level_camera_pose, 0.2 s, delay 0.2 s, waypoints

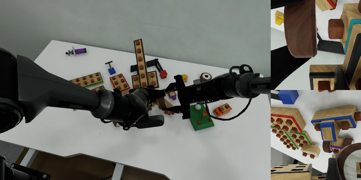R 105 511 309, -68 70 19, 15 39 -91, 51. L 36 489 333, 21 67 71, -95 31 -1, 31. Camera 643, 0 82 57, 100 0 0
R526628327432570519515539409051 L509622333521567571405531499031

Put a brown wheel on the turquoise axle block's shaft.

R525628328431570521515542410009 L509622333520567572405530499000
